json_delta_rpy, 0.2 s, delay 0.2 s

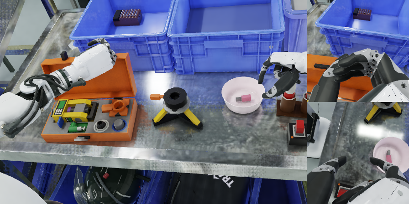R 536 -270 160, -6 55 -83, 99 12 1, 37, tips 14 97 191, 12 162 201, -3 112 149, -21 118 147, -39 122 154. L 708 156 175, 82 11 -56, 13 -99 -1, 33, tips 74 106 181, 67 165 186, 66 116 142, 83 113 134, 100 129 128. Camera 3 -176 721, 66 21 -72, 10 -98 -19

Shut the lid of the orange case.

{"right": {"position": {"x": -28.4, "y": -12.7, "z": 5.9}, "rotation": {"roll": 4.2, "pitch": 0.4, "yaw": 0.1}, "grip": 0.57, "thumb": {"thumb_x": 0.0, "thumb_y": -1.3, "thumb_z": 0.0}, "index": {"index_x": 0.1, "index_y": 1.5, "index_z": 0.1}}, "left": {"position": {"x": 0.0, "y": -0.4, "z": 0.5}, "rotation": {"roll": 0.2, "pitch": 0.0, "yaw": -0.4}, "grip": 0.19, "thumb": {"thumb_x": 0.0, "thumb_y": 2.1, "thumb_z": -0.5}, "index": {"index_x": 0.0, "index_y": -2.2, "index_z": -0.5}}}
